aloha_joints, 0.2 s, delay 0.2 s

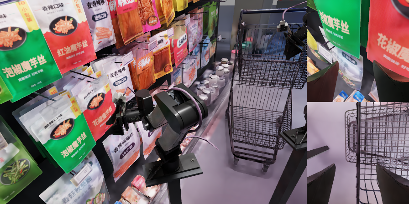R joints -30 116 120 -93 -38 -85, 367 -432 957, 33 52 -79, 83 -55 -2, 66. L joints 20 61 8 52 -67 -3, 159 536 899, 5 100 -1, 100 -5 1, 56. Camera -478 394 1431, 81 -8 -58, -18 -98 -12
[0.352, 1.067, 0.133, 0.900, -1.170, -0.044, 0.65, -0.517, 2.022, 2.100, -1.616, -0.662, -1.487, 0.76]

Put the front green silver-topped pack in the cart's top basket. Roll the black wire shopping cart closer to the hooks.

[0.373, 1.151, 0.115, 1.023, -1.214, -0.002, 0.65, -0.521, 2.035, 2.127, -1.627, -0.687, -1.503, 0.74]
